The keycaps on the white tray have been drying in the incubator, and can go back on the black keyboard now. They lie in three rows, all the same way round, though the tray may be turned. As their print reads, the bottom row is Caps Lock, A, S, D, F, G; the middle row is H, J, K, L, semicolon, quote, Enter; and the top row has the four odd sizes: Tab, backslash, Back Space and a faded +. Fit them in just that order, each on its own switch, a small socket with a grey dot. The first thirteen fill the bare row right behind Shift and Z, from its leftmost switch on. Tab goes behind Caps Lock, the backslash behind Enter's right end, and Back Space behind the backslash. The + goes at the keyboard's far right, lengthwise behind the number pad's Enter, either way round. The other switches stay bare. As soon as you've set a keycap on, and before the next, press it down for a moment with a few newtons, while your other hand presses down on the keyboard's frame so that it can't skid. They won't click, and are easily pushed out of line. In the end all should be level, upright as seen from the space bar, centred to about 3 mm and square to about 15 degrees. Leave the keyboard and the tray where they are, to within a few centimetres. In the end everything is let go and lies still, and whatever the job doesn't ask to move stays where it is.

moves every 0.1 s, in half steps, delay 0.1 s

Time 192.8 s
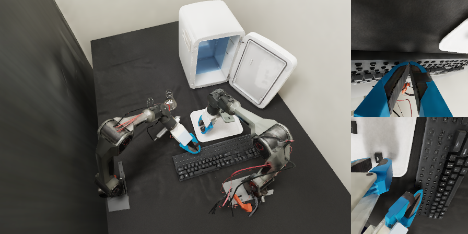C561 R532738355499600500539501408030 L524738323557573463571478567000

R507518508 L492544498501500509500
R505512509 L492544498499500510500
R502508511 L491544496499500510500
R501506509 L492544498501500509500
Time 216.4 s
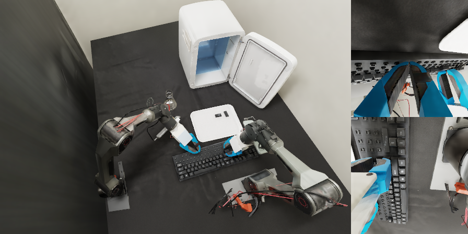C561 R561736324497600505530505405019 L524738323557573463571478567000

L492544498501500509500
L491542496501500509500
L492544498501500509500
R500494500495500496500 L492544498499500510500
R500490500490500494500 L492544498501500509500
R501488502493500495500 L492542498501500509500
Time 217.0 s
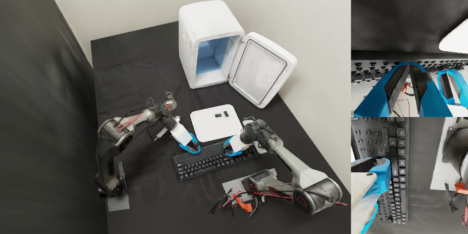C561 R561736324498600502530503405019 L524738323557573463571478567000

R500490500 L492544498501500509500
R500494500 L492544498501500509500
R500496500 L492542498501500509500
R501496502 L492542498501500509500
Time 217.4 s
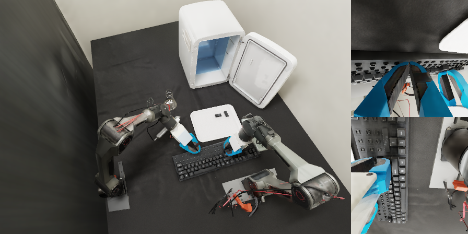C561 R561736324499600500530501405019 L524738323557573463571478567000

R501494502 L492544498501500509500
R501496502 L492544498499500510500
R499496503 L492542498501500509500
L492542498501500509500
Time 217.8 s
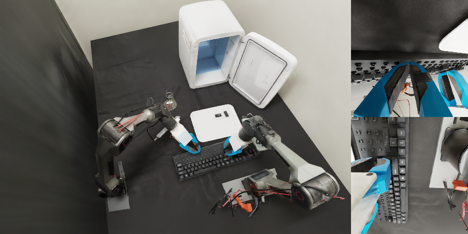C561 R561735324499600500530500405019 L524738323557573463571478567000

L491544496501500509500
L492542498499500510500
L492542498499500510500
R497502499505500501487 L492542498501500509500
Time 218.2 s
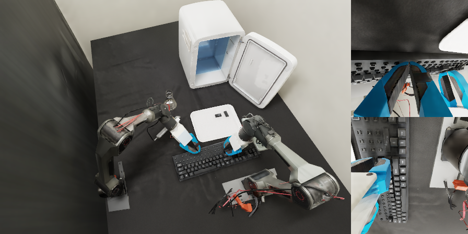C561 R561735324499600500530501405019 L524738323557573463571478567000

R494502501511500503487 L492542498501500509500
R494508501511500503500 L492544498501500509500
R498516501508500502500 L492544498501500509500
R499516503 L492544498501500509500
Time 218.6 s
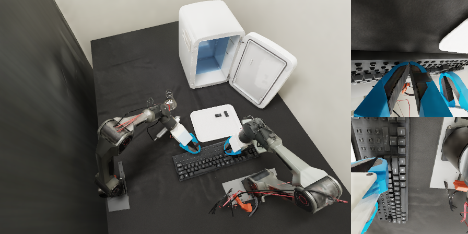C561 R561736324499600504530504405003 L524738323557573463571478567000

R499516503 L492544498499500510500
R498516501 L491544496499500510500
R498512501 L492542498501500509500
R500510500 L492544498501500509500
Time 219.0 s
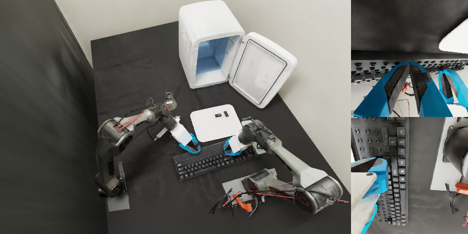C561 R561737324499600505530505405003 L524738323557573463571478567000

R500510500 L492544498501500509500
R500510500 L492544498501500509500
R500510500 L492544498501500509500
R500510500 L492544498501500509500
R500508500 L491544496499500510500
R500510500 L491546496499500510500
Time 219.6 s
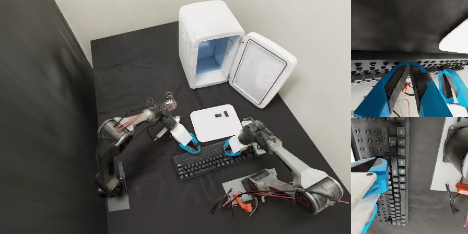C561 R561737324499600505530506405003 L524738323557573463571478567000

R500510500 L492546498501500509500
R498490501499500503528 L492546498501500509500
R498472501498500504528 L492546498501500509500
R497464518499502503515 L492546498501500509500
R495458535500502504500 L492546498499500510500
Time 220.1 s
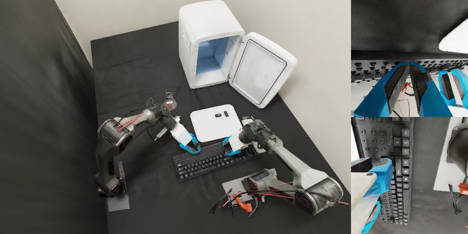C561 R561734326498600506530507405030 L524738323557573463571478567000

R484468583499504503500 L492546498499500510500
R479482619496504500500 L492546498501500509500
R475492637496506500500 L492544498501500509500
R476500641496506500500 L492544498499500510500
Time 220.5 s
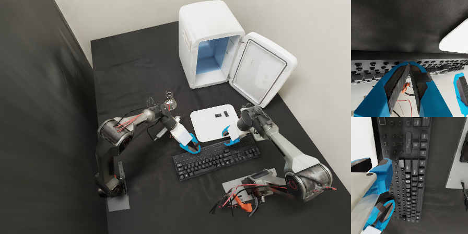C561 R559731342499600504527504404030 L524738323557573463571478567000

R477496643502506503500 L492544498501500509500
R477496643505506504500 L492544498501500509500
R481500627506506503500 L492544498501500509500
R483504610505506504500 L492544498499500510500
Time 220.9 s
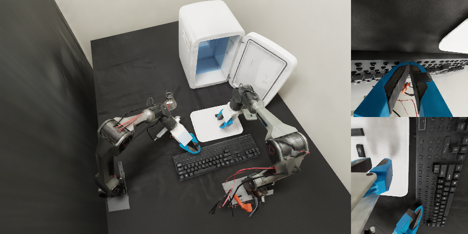C561 R555732366499600506524506403030 L524738323557573463571478567000

R490510578502504503500 L492544498499500510500
R493514552 L492544498501500509500
R497508527 L492544498501500509500
R496500514 L492544498501500509500
